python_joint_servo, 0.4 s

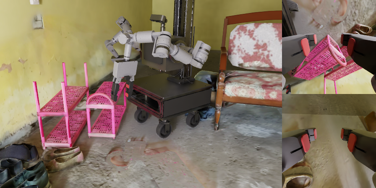R joints -47 -28 1 -94 79 81 129, -209 -861 295, -65 -24 -72, -49 86 16, 106. L joints -30 95 22 -64 53 -73 22, 405 38 387, 10 -15 -98, 99 8 9, 106. Camera 1239 1547 1042, -52 -78 -34, -83 56 0
right.servo_j([-0.820, -0.482, 0.017, -1.638, 1.377, 1.411, 2.259])
right.gripper.move(0.106)
left.servo_j([-0.529, 1.660, 0.385, -1.123, 0.923, -1.281, 0.381])
left.gripper.move(0.106)

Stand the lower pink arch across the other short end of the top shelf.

right.servo_j([-0.849, -0.436, -0.009, -1.643, 1.351, 1.408, 2.191])
